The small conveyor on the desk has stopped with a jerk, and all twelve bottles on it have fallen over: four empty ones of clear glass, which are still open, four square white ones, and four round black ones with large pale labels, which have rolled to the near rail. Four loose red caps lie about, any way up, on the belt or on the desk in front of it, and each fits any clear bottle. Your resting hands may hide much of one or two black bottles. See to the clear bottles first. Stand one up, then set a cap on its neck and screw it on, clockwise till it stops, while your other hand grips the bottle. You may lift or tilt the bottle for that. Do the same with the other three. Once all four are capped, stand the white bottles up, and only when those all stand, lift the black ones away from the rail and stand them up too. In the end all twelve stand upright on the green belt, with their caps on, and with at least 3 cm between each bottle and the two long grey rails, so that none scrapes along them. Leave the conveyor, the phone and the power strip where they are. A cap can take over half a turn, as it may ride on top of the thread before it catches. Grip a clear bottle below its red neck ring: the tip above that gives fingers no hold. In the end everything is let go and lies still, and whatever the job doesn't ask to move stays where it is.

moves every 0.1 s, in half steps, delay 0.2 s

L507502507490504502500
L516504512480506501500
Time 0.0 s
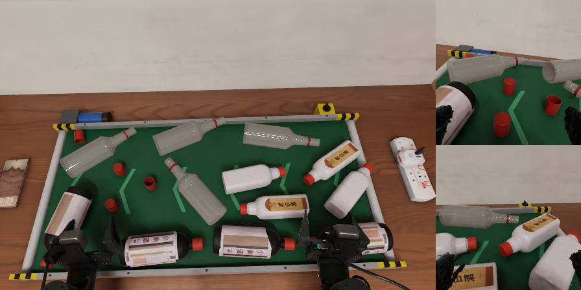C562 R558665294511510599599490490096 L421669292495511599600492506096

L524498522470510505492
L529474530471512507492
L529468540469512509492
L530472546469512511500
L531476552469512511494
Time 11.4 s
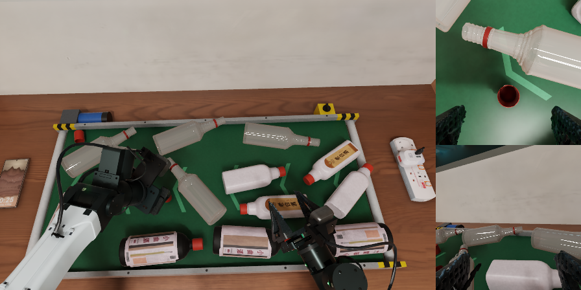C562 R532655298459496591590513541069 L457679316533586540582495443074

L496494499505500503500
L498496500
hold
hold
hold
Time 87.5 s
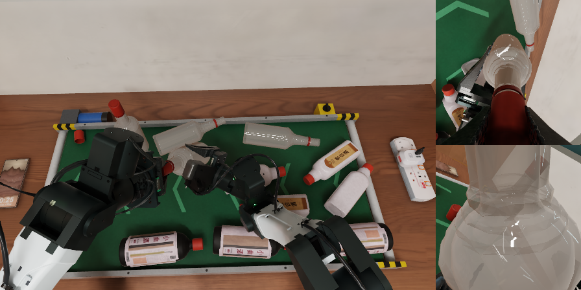C562 R473664328416509553535436568065 L468642311526576560492440580028

R487498484497492505490 L505534505517564554490
R485498482497492505490 L503532506527592575490
R485498482497492505490 L503532504530606584490
R487500484495492505490 L503532504533612590490
R487502484496492503490 L503532504534616592490
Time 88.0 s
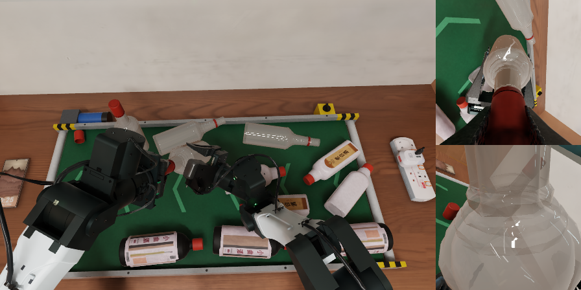C562 R474664329416509554536435567065 L468643312527575561526434570028

R488502486496492503490 L501532504536618595490
R489500486496494503490 L501530504536620595490
R489500486498494502490 L500530502536620595490
R489500486498494502490 L502530502536620595490
R489500486498492502490 L502530502537622597490
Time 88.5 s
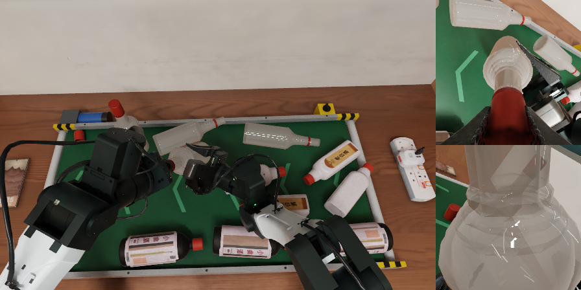C562 R474664329416509554536436568065 L468642313530574560587454514028

R490498488498492502490 L502530502537622599490
R487504482498488498490 L500500500500500500490
R487506480498486498490 L500500500500500500490
R489504482500486498490
R494496491504492499490 L501498506
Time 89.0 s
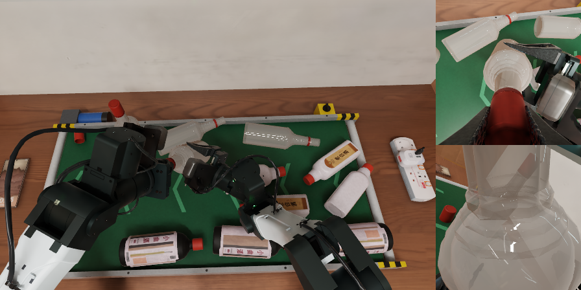C562 R474664329417508555539438568065 L468641314531574559595481475029

R495496493506494499490 L501498506
R495498493506494497490 L501498506
R495498493506494497490 L502502510499494496490
R495496493506494497490 L504506512496486488490
R495496495508494497490 L504506512508516513490
R497494496510496498490 L504506512520546537490
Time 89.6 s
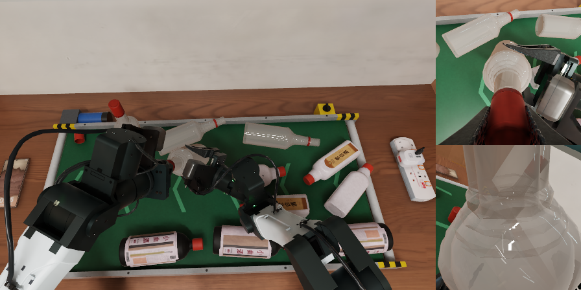C562 R473664328415509553537440570065 L468641313531575559595479477029

R497492496510496498490 L504504512532574560490
R495498493508494497490 L500500500500500500490
R491506485505488493490 L500500500500500500490
R491506485505490495490
R497496496510496496490 L503494508506504501490
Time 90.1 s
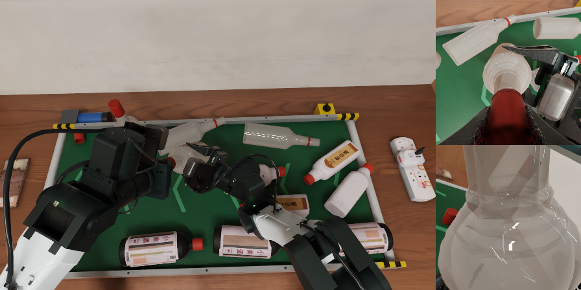C562 R473664328416508554539440570065 L468640314531573560594483472029

R498494498510498496490 L503492508507506503490
R498494498510498496490 L503492508507506503490
R498494498512498496490 L495474495507504503490
R498494498512498496490 L485456480507504503490
R500494500512500496490 L487456482507504503516
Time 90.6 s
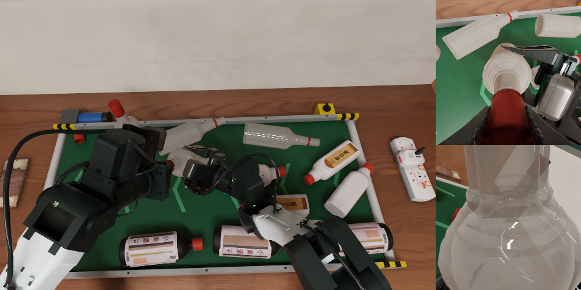C562 R473664327415509551537441572065 L468641313531574559595481474029

R506494509512504496490 L493456493511508504516
R513496518510510496490 L498458502515510504514
R525500540504524497490 L498460502512506500500
R533500551502530500490 L496462503512504500500
R531500552500530500490 L498462502512504498500
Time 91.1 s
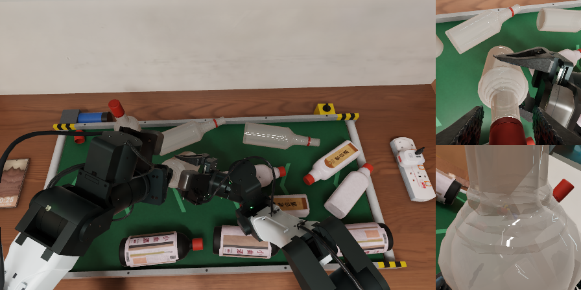C562 R468664320408508538525437574065 L467640311530576558595482474043

R528502548498528500490 L491450485510504498500
R526504544498528498490 L485440468506502497500
R522504537498524498490 L476428455
R515504528498518500490 L474424452506500497500
R511502518498512500490 L475440462
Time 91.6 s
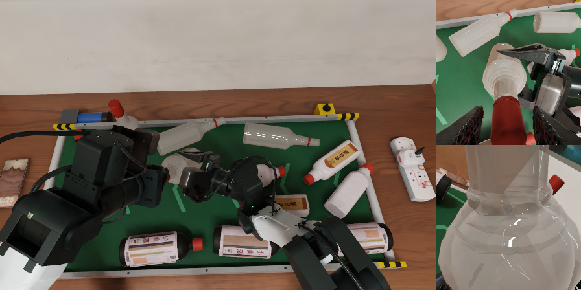C562 R470663323410507543529436571065 L465633307531575559594484471044

R506502511498508500490 L459468495500494500500
R503502506 L439494522494488503500
L433508536491488506500
R491502493492494501490 L441524546489490506500
R484500487487490504490 L446534554489492506500
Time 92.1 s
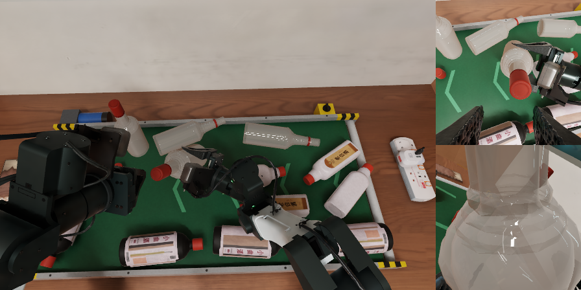C562 R472663326414508550534436569065 L456623303528574561596484476044

R477498482483486505490 L447540558488492504500
R472496476479482508490 L447540560490492504500
R469496471475478508490 L447540562492492503500
R466496467473474511490 L449540559492492503500
R463496464471472511490 L449544559490492504500
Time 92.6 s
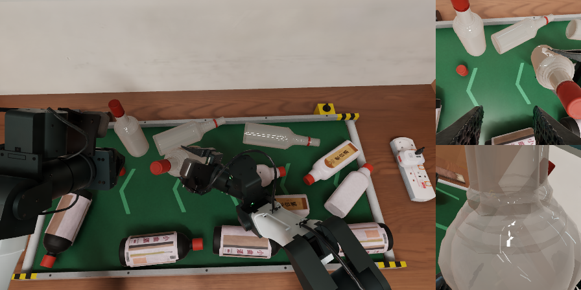C562 R471663327413511548534443575065 L443630314520579558598486486044

R459500460469470509490 L447546560490492504500
R459506458467470508490 L445544560492492503500
R458510456467470508490 L445544560492492503507
R458514456467470508490 L443546558494492503507
R458520456465470508490 L443548558494490503500
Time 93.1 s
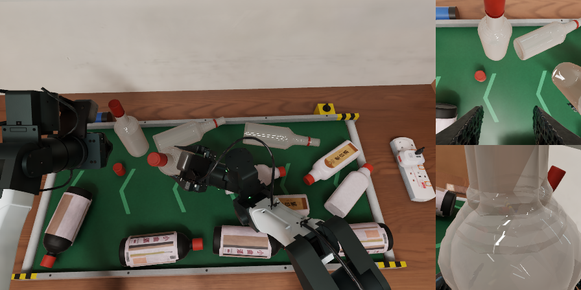C562 R467660325408511538530458586065 L432638325513583555599489493045

R457530459463468506490 L442550556492490503507
R457540459460468503490 L442552556492490503507
R459542458460468503490 L441552557492490503500
R461548458460468503490 L438554555492490503506
R461554458462468502490 L436554555492488503506
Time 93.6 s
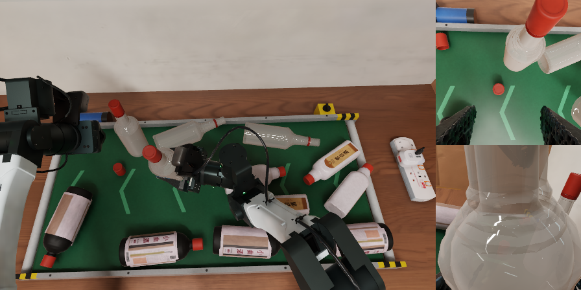C562 R462658321404510525522475594065 L421647336508585553600491500056

R463560458462470502490 L436554553493488505500
R469576461470474501490 L436556553495488505507
R476588467477480498490 L434558554495488505507
R483598472481484495490 L431560550493488505500
R487594474485486494490 L431562550493488505506
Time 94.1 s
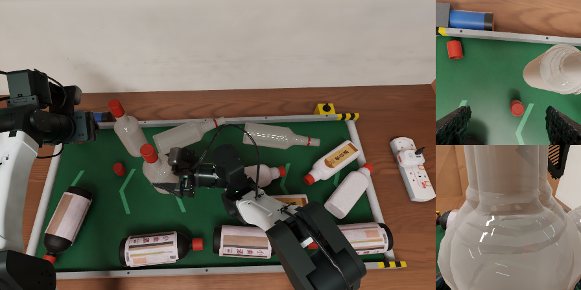C562 R457663319401508513512490599065 L411656347504586551600492506066

R489586471487486496490 L431564548493488505506
R489580469487488494490 L431562548493486505500
R491570469487488494490 L432562544495486507500
R493558469487488494490 L438560541495488507500
R493550469489488494490 L444556532495488505500
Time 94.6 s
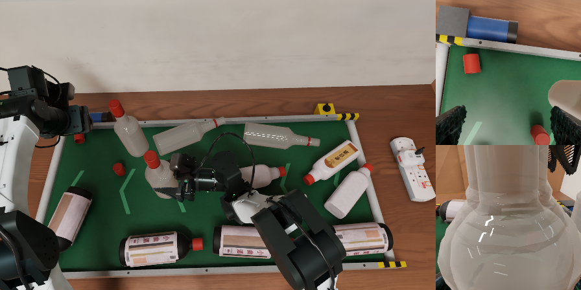C562 R457672319401508511510493599065 L400666357499587548599494512073

R493548469489488494490 L450548527495490505500
R493548469489488494490 L460538517494492503500
R493548469489490494490 L466534514496492503500
R493542473489490494490 L467534512496492503500
R496528478493494495490 L467536512494492503500
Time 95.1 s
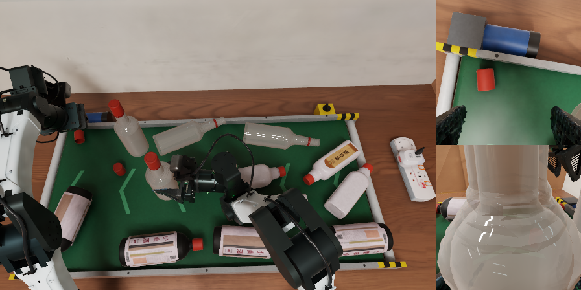C562 R456675318401509509509494599065 L393672363496588548599496516073

R500514488 L467538512494492503500
R501508496 L469538509494492503500
R501506496 L470538505494492501500
R501506496 L471536507494492501500
R501506496 L471534507496492501500
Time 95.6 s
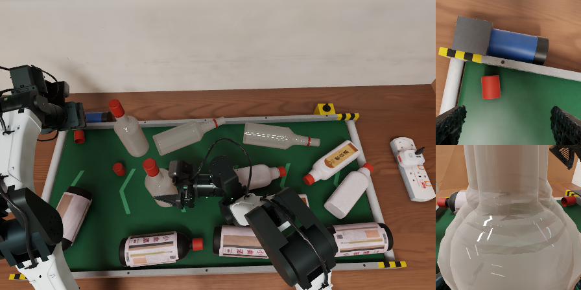C562 R455678316401510506505497600065 L390674366494588548598497517073

R502506498 L476532502494494501500
R502506498 L480530499494494501500
R502506498 L482526499496494501500
R502506498 L481526497494494501500
R502506498 L483526497494494501500
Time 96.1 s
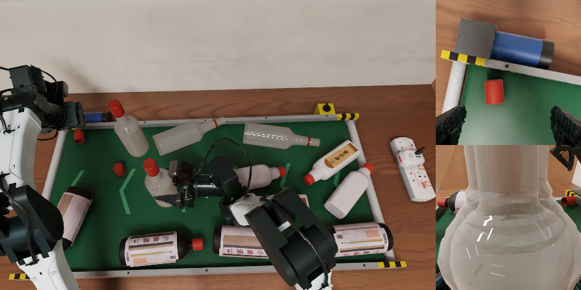C562 R455678316401510506505497600065 L388675367493588548598498518073

R502506498 L483526497494494501500
R502506498 L485524496496496501500
R502506498 L489516498
R502506498 L496508499
R502506498 L500508498
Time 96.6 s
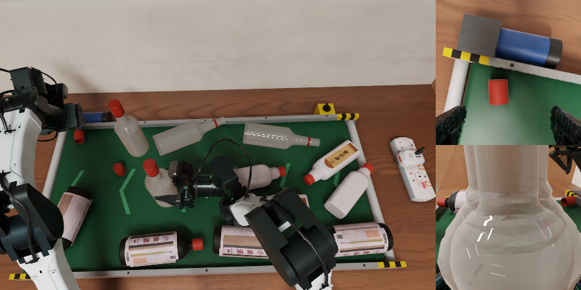C562 R455678315401510506505496600065 L386678367492588546598499520073

R502506498 L502508498
R502506498 L502508498
R502506498 L503508495
R502506498 L503510495
R502506498 L503506495
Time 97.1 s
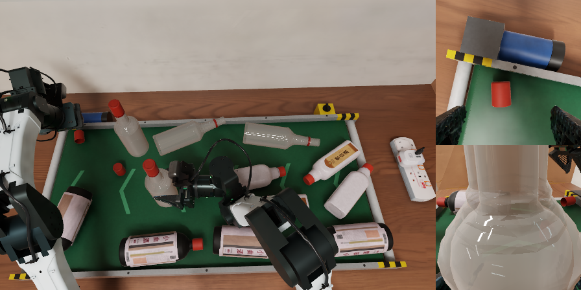C562 R455678315401510506506496600065 L386678367491588547598499520073

R502506498
R502506498
R502506498
R502506498 L502496502
R502506498 L502496502
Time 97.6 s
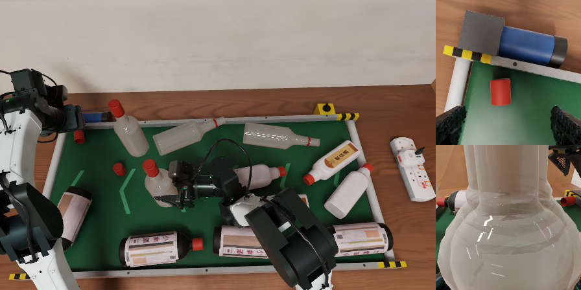C562 R455678315401510506506496600065 L386679366492589545598499520073

R502506498 L497518492498496498500
R502506498 L493540481498490498500
R502506498 L492556475495488497500
R502506498 L489546473495486497500
R502506498 L486502488502490500500
R502506498 L488496504504492501500
R502506498 L492498515507496503500
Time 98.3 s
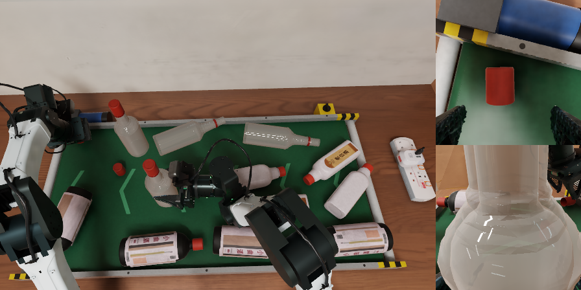C562 R455678315401510506506496600065 L386693363492591540597498524073

R502506498 L495508519505498503500
R502506498 L498516514
R502506498 L500526512
R502506498 L498526514
R502506498 L499520516
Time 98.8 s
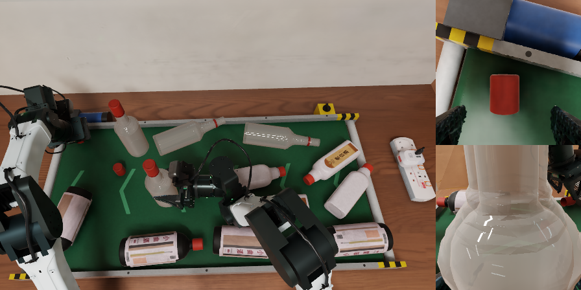C562 R455678315401510506506496600065 L384694364490590542597498526073

R502506498 L499514516
R502506498 L499510518
R502506498 L499508520
R502506498 L499504520
R502506498 L499498518
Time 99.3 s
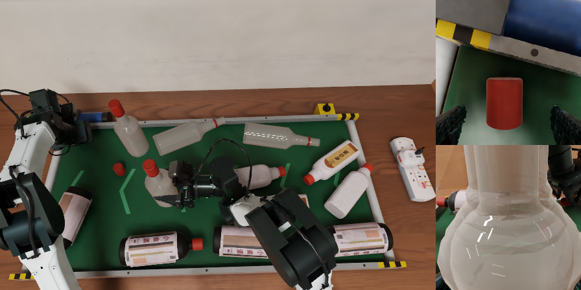C562 R455678315401510506506496600065 L384699365491591541597498526073

R502506498 L499490518506500501500
R502506498 L499486520506500501500
R502506498 L501488516
R502506498 L501488516
R502506498 L502490512
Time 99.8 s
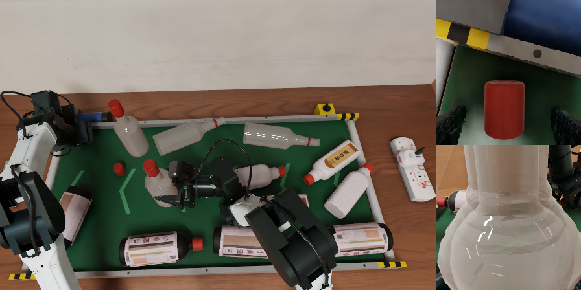C562 R455678315401510506506496600065 L384701366491591541597498526073

R502506498 L501494508
R502506498
R502506498
R502506498
R502506498
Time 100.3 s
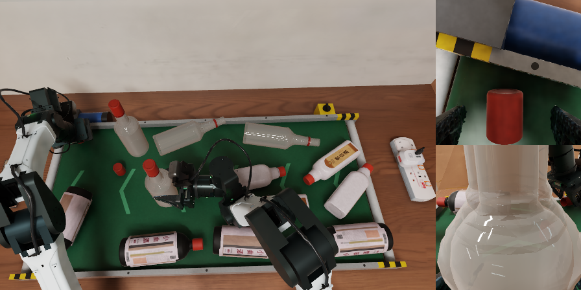C562 R455678315401510506506496600065 L383699367490590543596498526073

R502506498
R502506498
R502506498 L499500494
R502506498 L496500490
R502506498 L496502487500498498500
R502506498 L498502488
R502506498 L498502486
R502506498 L498502486
R502506498 L498502486
R502506498 L498500486
R502506498 L498500486
R502506498 L496494490
R502506498 L495484497
R502506498 L496482499
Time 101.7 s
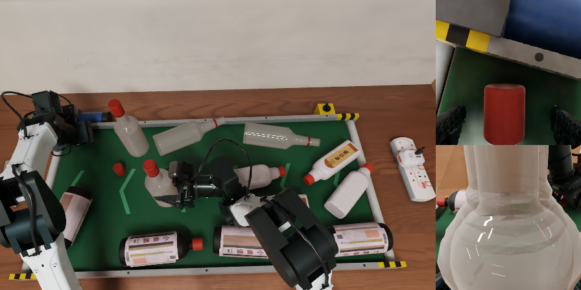C562 R455678315401510506506496600065 L384702366491591541596498527073

R502506498 L496484499
R502506498 L498484502
R502506498 L501486504
R502506498 L501492504
R502506498 L501496504
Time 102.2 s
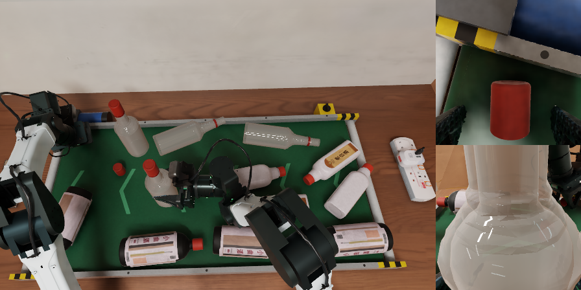C562 R455678315401510506506496600065 L383701365490591541596498527073

R502506498
R502506498
R502506498
R502506498
R502506498
R502506498
R502506498
R502506498
R502506500 L503498508502502502482
R502506498 L504500513500502502482
R502506498 L505500515500502502491
R502506498 L504504512500502502460
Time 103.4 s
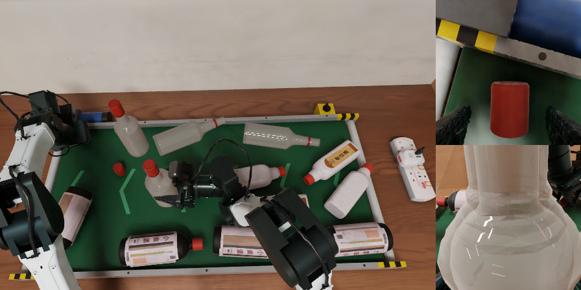C562 R455678315401510506506496600065 L383700366490590542596498527060

R502506498 L507518503496502501460
R502506498 L506524499494502501466
R502506498 L504524497494500501476
R502506498 L504524497494500501476
R502506498 L502524498494500501476
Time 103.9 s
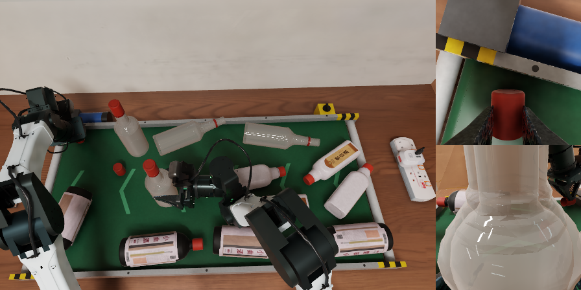C562 R455678315401510506506496600065 L383697367490589545596497527025

R502506498 L502524498
R502506498 L502522498
R502506498 L502522498
R502506498 L501522496
R502506498 L501522496
R502506498 L501522496
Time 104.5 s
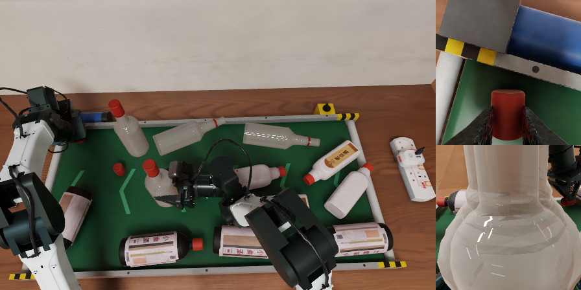C562 R455678315401510506506496600065 L383697368489589544596498527025

R502506498 L501522496
R500506498 L501520496
R502506498 L501520494496500499526
R502506498 L501520494496500499526
R502506498 L501518494496500499521
R502506498 L501502496
R502506498 L500488498
R502506498 L500486498
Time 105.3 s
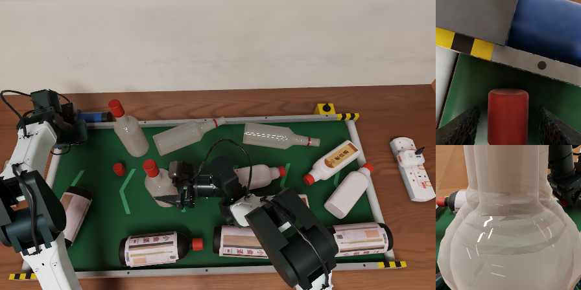C562 R455678315401510506506496600065 L383701367490590542596498527050

R502506498 L500486498
R502506498 L500486498
R502506500 L502486498
R502506498 L500486498
R502506498 L500484500
R500506498 L500484502
R500506498 L500484502
R502506498 L499486504
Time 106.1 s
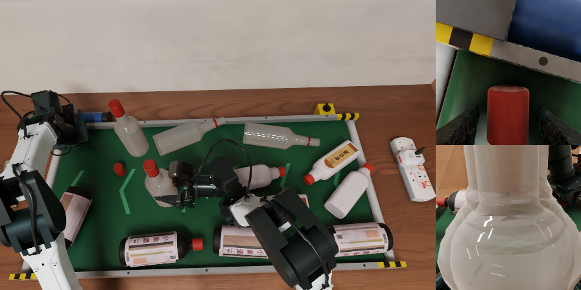C562 R455678315401510506506496600065 L383702366490591541596498527050

R502506498 L498490502
R502506498 L500496502
R502506498
R502506498
R502506498 L500498502502500500460
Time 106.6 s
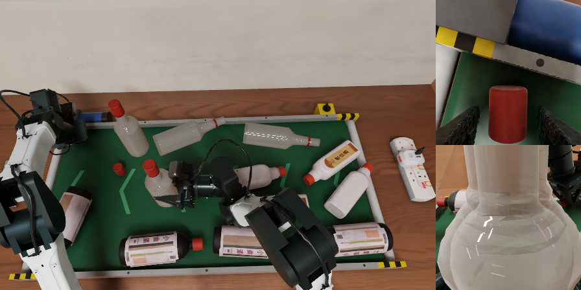C562 R455678315401510506506496600065 L383700367490590542596498527050

R502506498 L500498502500500500460
R502506498 L500500500500500500471
R502506498 L500500500500500500473
R502506498 L500500498500500500473
R500506498 L500500498500500500473
